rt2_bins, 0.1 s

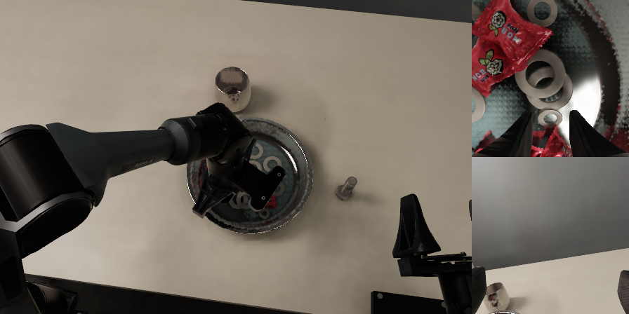R 180 -257 249, 98 20 4, 21 -93 -31, 100. L 250 32 21, 0 0 -100, -90 44 0, 28. Camera -13 -19 741, 42 6 -91, 13 -99 0

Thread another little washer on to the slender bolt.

0 128 128 128 128 128 128 0 128 128 127 128 128 128 186
